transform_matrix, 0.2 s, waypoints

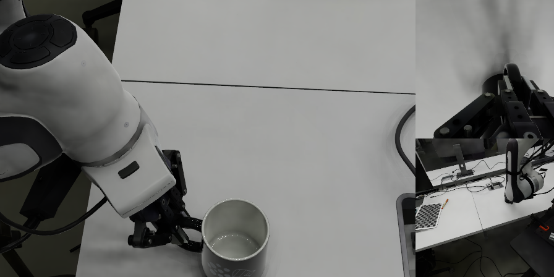R 430 8 59, 30 -17 -94, 51 86 0, 16. Camera 368 -336 806, 15 52 -84, 96 -27 0
matrix: -0.806 0.509 0.303 0.430 0.478 0.861 -0.174 0.008 -0.349 0.004 -0.937 0.059; gripper: 0.016

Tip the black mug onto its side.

matrix: -0.848 0.511 0.142 0.439 0.503 0.860 -0.089 0.003 -0.168 -0.004 -0.986 0.076; gripper: 0.000
